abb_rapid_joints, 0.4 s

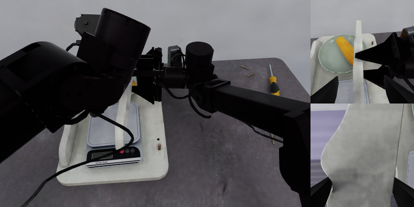R joints 22 133 103 27 -62 88, 495 53 231, 11 99 -2, -4 -2 -100, 75. L joints -42 100 106 -43 -34 -22, 422 59 319, 84 -4 -54, -6 -100 -1, 55. Camera 67 12 605, 66 -4 -75, -6 -100 0
T_ROB_R: MoveAbsJ [22.3,133.1,103.1,27.3,-62.1,88.2], vmax, fine, tool0;
T_ROB_R: g_MoveTo 75.4;
T_ROB_L: MoveAbsJ [-42.2,100.4,105.6,-42.5,-33.7,-21.6], vmax, fine, tool0;
T_ROB_L: g_MoveTo 54.9;

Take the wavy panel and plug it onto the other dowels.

T_ROB_R: MoveAbsJ [22.3,132.8,103.0,27.1,-62.3,87.8], vmax, fine, tool0;
T_ROB_R: g_MoveTo 34.7;
T_ROB_L: MoveAbsJ [-42.3,100.4,105.7,-42.6,-33.7,-21.6], vmax, fine, tool0;
T_ROB_L: g_MoveTo 55.0;
